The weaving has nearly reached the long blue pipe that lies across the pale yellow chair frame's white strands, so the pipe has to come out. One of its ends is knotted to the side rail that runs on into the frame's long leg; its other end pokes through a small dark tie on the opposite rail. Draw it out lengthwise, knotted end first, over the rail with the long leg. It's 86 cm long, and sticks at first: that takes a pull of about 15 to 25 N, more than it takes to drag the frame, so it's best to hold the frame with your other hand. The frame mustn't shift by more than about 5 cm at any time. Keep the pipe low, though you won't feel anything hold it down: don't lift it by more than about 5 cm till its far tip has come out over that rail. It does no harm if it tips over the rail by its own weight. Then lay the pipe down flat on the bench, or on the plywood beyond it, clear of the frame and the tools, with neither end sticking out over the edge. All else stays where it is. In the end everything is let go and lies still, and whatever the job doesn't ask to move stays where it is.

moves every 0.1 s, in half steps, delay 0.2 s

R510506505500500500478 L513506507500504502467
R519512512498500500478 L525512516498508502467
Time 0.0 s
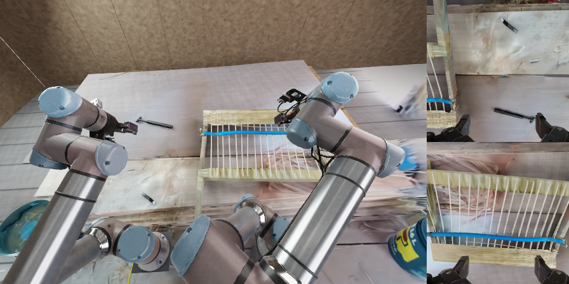C551 R574631382500587549400502496087 L405633374499588547400501497087

R540524524498500500478 L551526533496518504467
R557536535496500500490 L574536547493526505490
R580550548494502499494 L602550566491534509482
R595560557494502501500 L623560578489542511500
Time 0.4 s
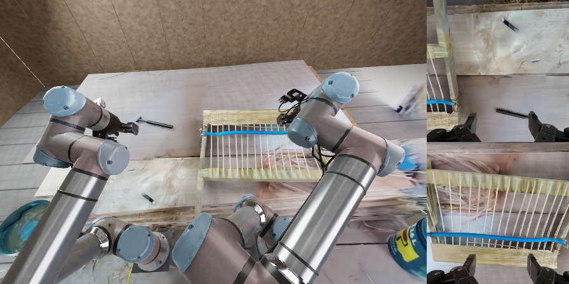C551 R576633384500588548400502496068 L407634376500589546400500500064

R611570564492502501500 L642570589489548513500
R620576569492502501500 L656578599489554513500
R628580574492502501500 L665582604487556513500
R630582576492502501500 L671584606487558513500
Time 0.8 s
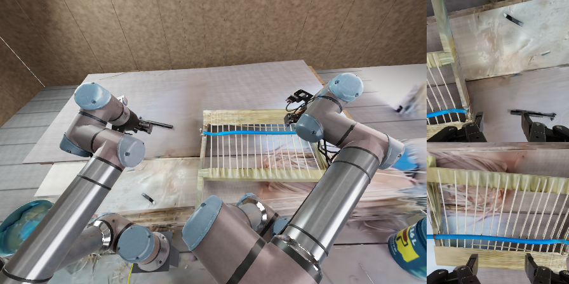C551 R585638389500589546400502497065 L419639383503590542401497513054

R632582576492502499500 L673582606487558513500
R633582579492502499500 L673584608487558513500
R633582579490502499500 L673584608487558515500
R635582579490502499500 L673584608487558515500
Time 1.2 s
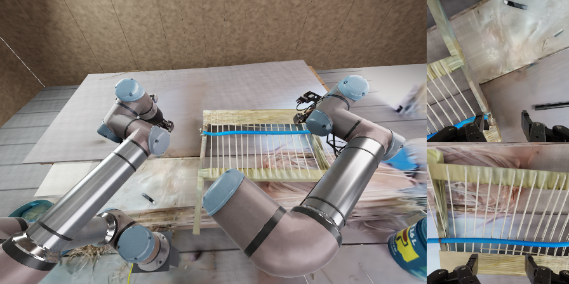C551 R602649399500590543400501498065 L441651397508593535408493539054

R635582579490502501500 L673584608487560515500
R635582579492502501500 L675584609487560513500
R633582579492502501500 L675584609487560513500
R633582579492502499500 L675586609487560513500
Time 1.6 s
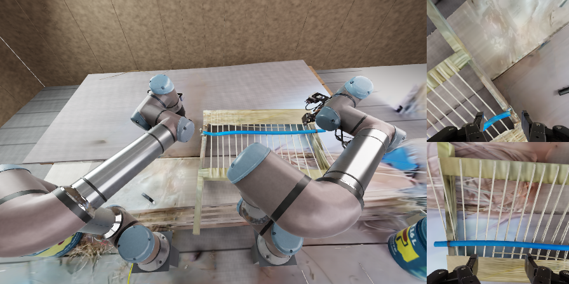C551 R616658407500592539400501498065 L459660409509595528419490558054

R633582579492502499500 L675586609487558513500
R635582579492502499500 L673586608487558515500
R635584579490502499500 L673588608485558515500
R633586579490502501500 L673588608485558515500
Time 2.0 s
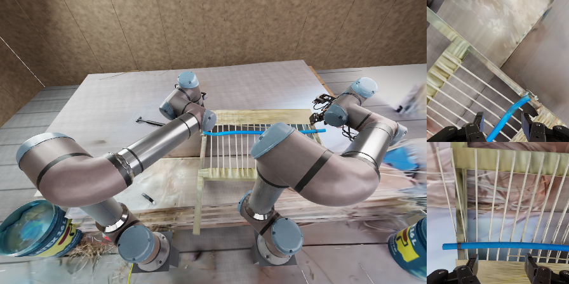C551 R634669418500593536400500499065 L482671424510598520439490579054

R631590578490502501500 L671590606485560515500
R629592578492502501500 L669590606487560515500
R624600576492502501500 L667598604487560513500
R620604575492502499500 L663604603487558513500
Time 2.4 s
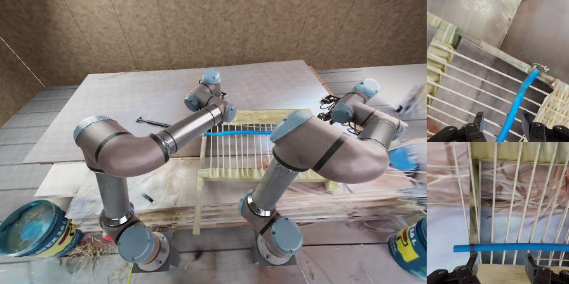C551 R649679428500595532400500500065 L502681437507599511461493592054

R608610570492502499500 L652610596487556513500
R598612565492502499500 L640614591487554513500
R579610558494502499500 L621616579489542511500
R564608550 L604616570491532507500
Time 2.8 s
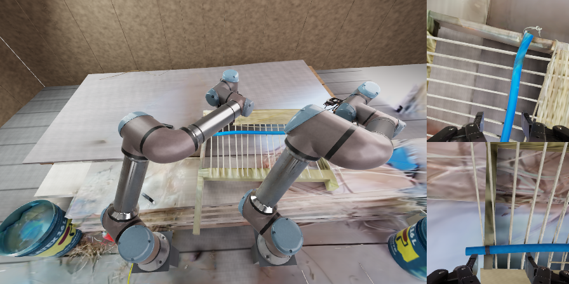C551 R662690436500596529400500501065 L520691448504600505482496598054

R546598542 L581608556495520506500
R531588535 L564600544498512502500
R520572526 L545582532498506502500
R512558519 L532566523
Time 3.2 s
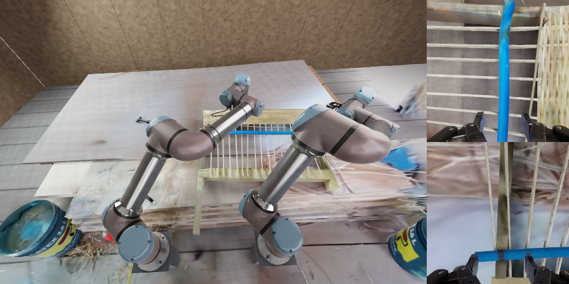C551 R672704443500596526400500501065 L535706459500600500500500600054

R507538513 L521546516
R503524508 L513528509
R502512504 L508516505
R502506504 L506508503
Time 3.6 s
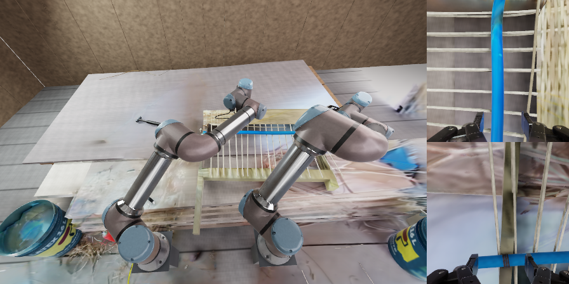C551 R674711445500597526400500501065 L539714462500600500501500600054

R502504502 L504506500
L504504500
hold
hold
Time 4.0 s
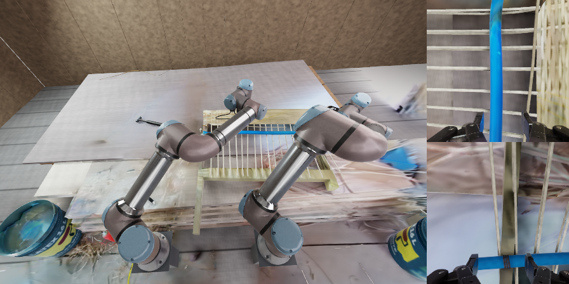C551 R674713445500597526400500501065 L540716462500600499501501600054

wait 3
R494512499 L498510496
R490526501 L499520494
R484548501 L499540490
R478568500 L499552488
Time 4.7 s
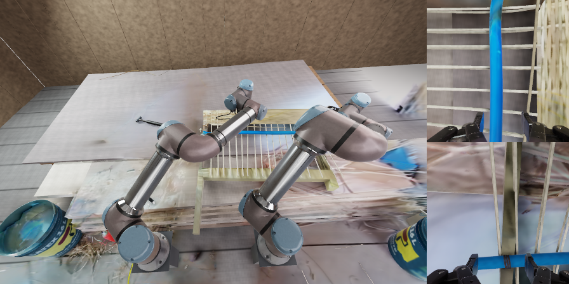C551 R674713446501596526400500501065 L540717462499600499502501600054

R478582500 L499560488
R480590500 L499566488
R482596500 L499564490
R486598501 L499560492
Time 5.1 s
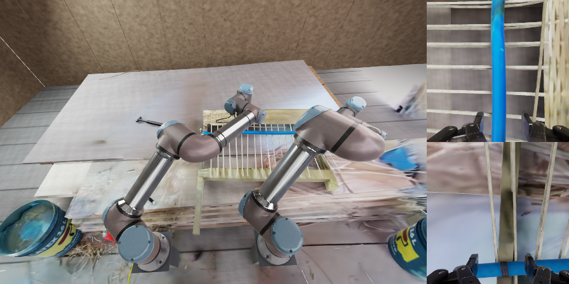C551 R672720446501596526400500501065 L540723461499600499502501600054

R490592499 L499550494
R492584499 L498544496
R494568497 L498532498
R496554498 L500522498
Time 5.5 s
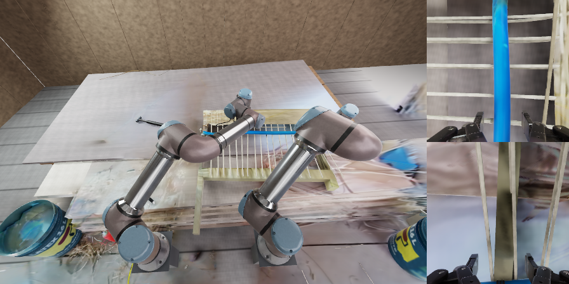C551 R670731446501596526400500501065 L540730460500600499502501600054

R496538498 L500514500
R498528498 L500510500
R498518498 L498506500
R498512498 L498504500
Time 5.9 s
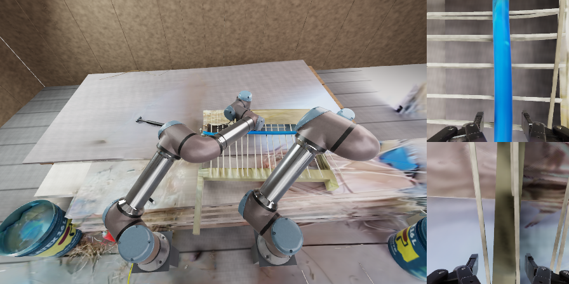C551 R670738446501596526400500501065 L540733460500600499502501600054

R498508498498500502460 L498504500500500500460
R498506498498500502460 L498502500500500500460
R498504498498500502460 L500500500500500500460
hold
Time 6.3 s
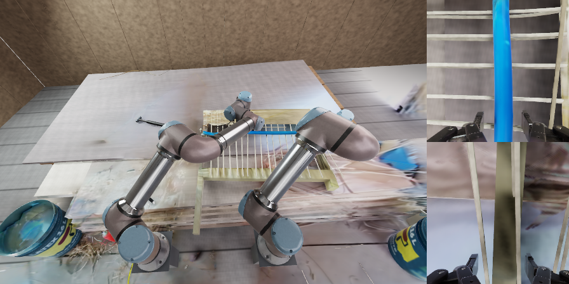C551 R670740446501596526400500501065 L540733460500600499502501600054

R498500500500500500460 L500498500500500500461
R496500502500500500460 L500498500500500500474
R496500502500500500460 L500498500500500500474
R496500502500500500460 L500498500500500500474
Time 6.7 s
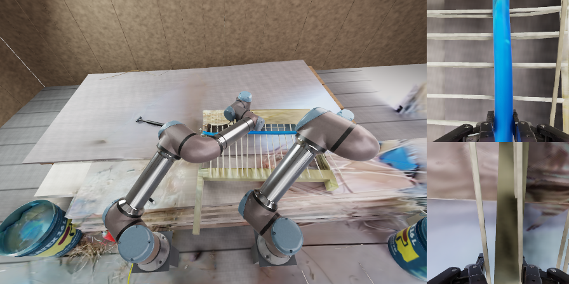C551 R670740446500597525400500502045 L540734460500600499502501600025

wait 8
L496500502
L492500503
L492500503
L490500503
L486500503
L486500503
L484500503
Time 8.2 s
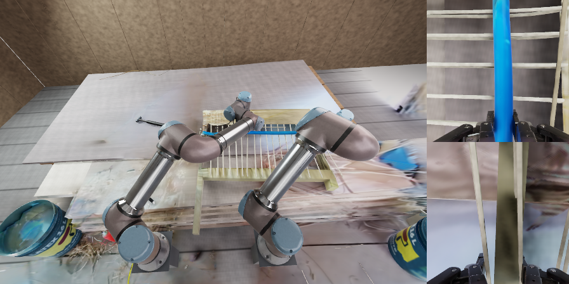C551 R670740446501597525400500502045 L540734460500600499502501600025

L484500503
L484498503
L490498501
L490498501
